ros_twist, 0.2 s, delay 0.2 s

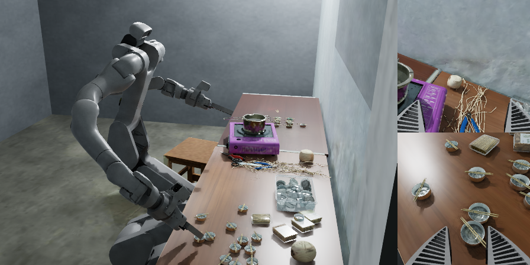R 195 -508 40, 42 52 -75, 76 -65 -2, 52. L 220 258 245, 94 0 -34, 12 -94 32, 119. Base. Camera 457 -1728 866, -19 92 -34, 98 20 0

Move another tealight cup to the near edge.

right_twist: {linear: {x: -0.001, y: -0.002, z: -0.043}, angular: {x: 0.00, y: 0.00, z: 0.00}}
right_gripper: {position: 0.051}
left_twist: {linear: {x: 0.000, y: 0.000, z: 0.000}, angular: {x: 0.00, y: 0.00, z: 0.00}}
left_gripper: {position: 0.119}
cmd_vel: {linear: {x: 0.000, y: 0.000}, angular: {z: 0.00}}
